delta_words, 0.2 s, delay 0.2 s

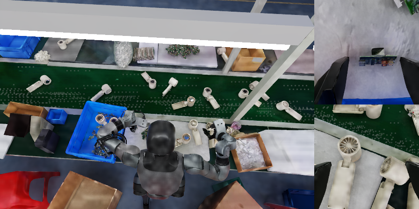R 322 949 400, -27 61 75, 94 0 34, 82. L -127 1096 456, 10 99 -2, -20 0 -98, 56. Camera 1108, 1 87 50, 100 -2 0

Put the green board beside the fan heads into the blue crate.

R right 0 L right 0 tipaway 0 close 40
